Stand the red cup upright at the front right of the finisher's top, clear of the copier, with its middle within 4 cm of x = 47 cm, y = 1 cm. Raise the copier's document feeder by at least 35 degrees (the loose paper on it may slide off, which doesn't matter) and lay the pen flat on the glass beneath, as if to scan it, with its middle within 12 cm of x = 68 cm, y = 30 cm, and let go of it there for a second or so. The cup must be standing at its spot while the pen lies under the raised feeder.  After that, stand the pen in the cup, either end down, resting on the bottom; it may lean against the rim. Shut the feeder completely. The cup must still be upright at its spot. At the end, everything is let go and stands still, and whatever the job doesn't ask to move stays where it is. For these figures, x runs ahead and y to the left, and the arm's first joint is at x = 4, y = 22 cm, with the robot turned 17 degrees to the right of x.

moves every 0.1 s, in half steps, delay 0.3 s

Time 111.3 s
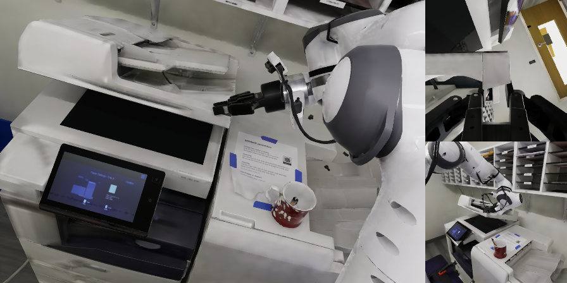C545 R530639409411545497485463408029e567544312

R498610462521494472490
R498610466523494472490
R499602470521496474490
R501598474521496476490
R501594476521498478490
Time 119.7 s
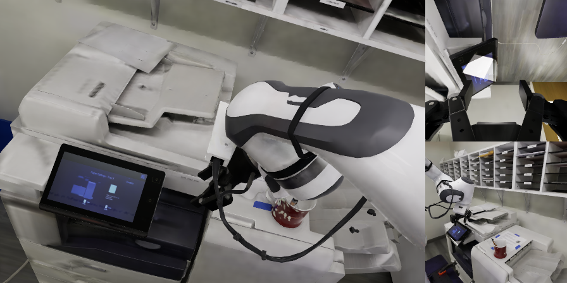C545 R523644351451587508483499402068e566531242

hold
hold
hold
hold
hold
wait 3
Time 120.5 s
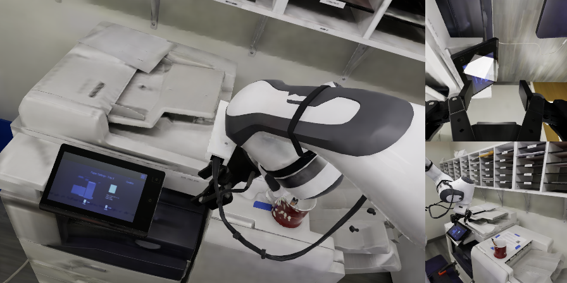C545 R523644352451587508482499402068e566531242

hold
hold
hold
hold
hold
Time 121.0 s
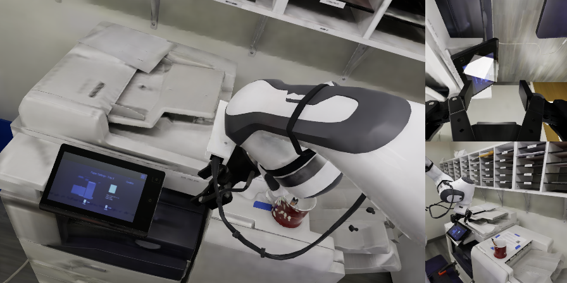C545 R523644352451587508482499402068e566531243

hold
hold
hold
hold
hold
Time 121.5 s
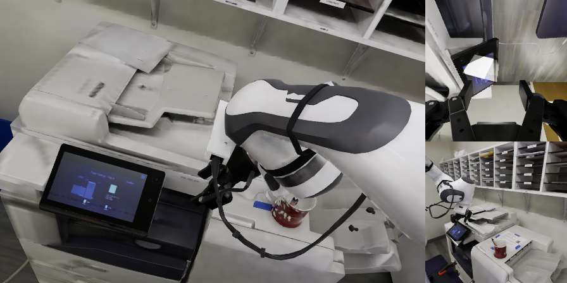C545 R523644352451587508482499402068e566531243

hold
hold
hold
hold
hold
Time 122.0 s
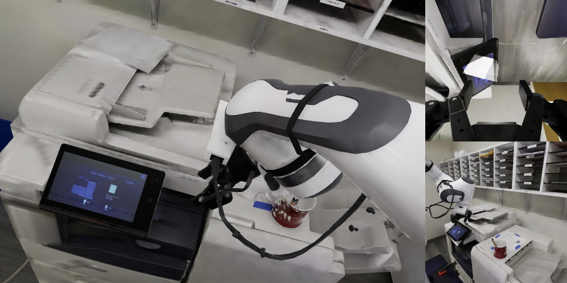C545 R523644352451587508482499402068e566531243

done
